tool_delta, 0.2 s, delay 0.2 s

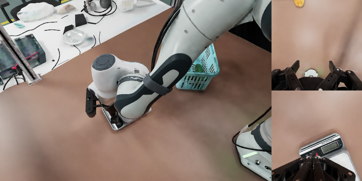R -88 701 367, 2 100 0, -11 0 99, 0. L -639 260 -98, 8 99 -6, 62 0 79, 88. Camera 739, 0 80 60, 100 0 0

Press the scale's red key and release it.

R501501516500500500501
